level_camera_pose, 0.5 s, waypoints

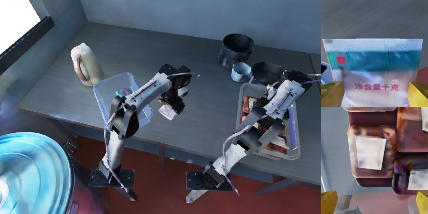R 466 692 412, 5 100 4, 95 -3 -32, 83. L 44 728 486, 3 100 5, 74 1 -67, 65. Camera 890, -1 83 56, 100 1 0
R617673353505600504595497468083 L511682372503600505574501433065

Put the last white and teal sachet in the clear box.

R617673353505600505595497468083 L464678391502600508593501462061
